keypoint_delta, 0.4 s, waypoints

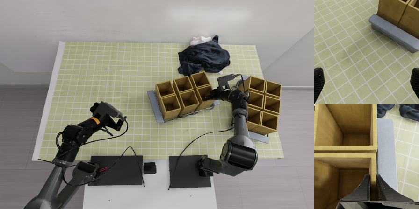R 337 834 386, -16 85 51, 96 1 29, 6. L -160 733 232, 40 71 58, 82 1 -57, 99. Camera 982, 4 94 35, 100 -4 0

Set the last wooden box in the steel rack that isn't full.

R501502500504499503492499500 L500498501503502495496502501
